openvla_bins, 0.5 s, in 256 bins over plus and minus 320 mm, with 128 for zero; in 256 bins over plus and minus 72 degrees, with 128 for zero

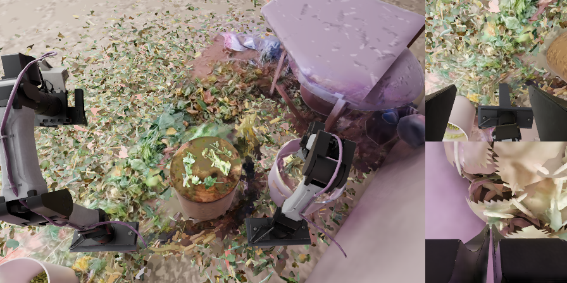R 412 64 1070, 42 36 84, -73 68 7, 2. L -433 -58 739, -5 1 100, 100 -4 5, 87. Camera 1218, 2 -50 -86

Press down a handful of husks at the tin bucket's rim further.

128 129 128 127 128 128 6 128 128 128 128 128 128 255
